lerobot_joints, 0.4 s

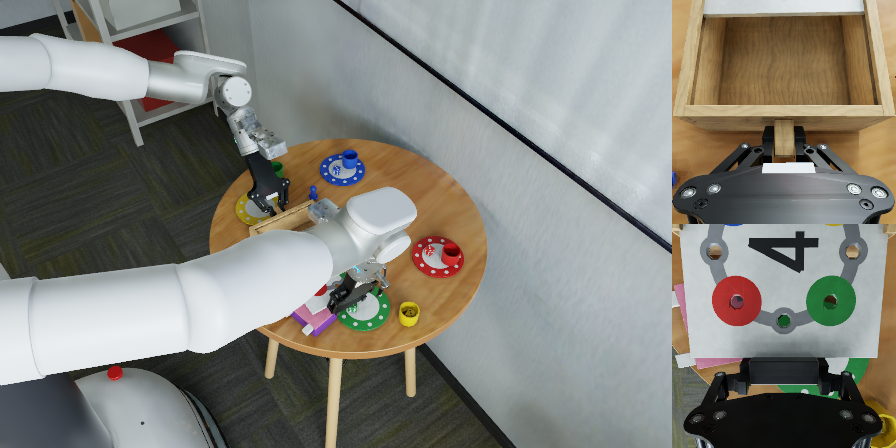R joints 84 13 -122 -36 41 7 60, 547 -153 54, -1 21 -98, 100 6 0, 50. L joints -64 22 82 -32 -29 -7 -65, 535 114 45, 2 -62 -79, -100 -4 0, 14. Camera 223 -614 911, 35 56 -75, 86 -51 2
{"right_j1.pos": 84.5, "right_j2.pos": 13.5, "right_j3.pos": -121.8, "right_j4.pos": -36.5, "right_j5.pos": 41.5, "right_j6.pos": 7.4, "right_j7.pos": 60.4, "right_grip.pos": 72, "left_j1.pos": -63.6, "left_j2.pos": 22.1, "left_j3.pos": 81.8, "left_j4.pos": -31.9, "left_j5.pos": -28.9, "left_j6.pos": -6.8, "left_j7.pos": -64.6, "left_grip.pos": 20}

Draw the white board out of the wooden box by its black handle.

{"right_j1.pos": 84.4, "right_j2.pos": 17.0, "right_j3.pos": -122.6, "right_j4.pos": -34.9, "right_j5.pos": 40.8, "right_j6.pos": 3.5, "right_j7.pos": 61.7, "right_grip.pos": 11, "left_j1.pos": -63.6, "left_j2.pos": 22.0, "left_j3.pos": 81.8, "left_j4.pos": -31.7, "left_j5.pos": -28.8, "left_j6.pos": -6.8, "left_j7.pos": -64.5, "left_grip.pos": 0}
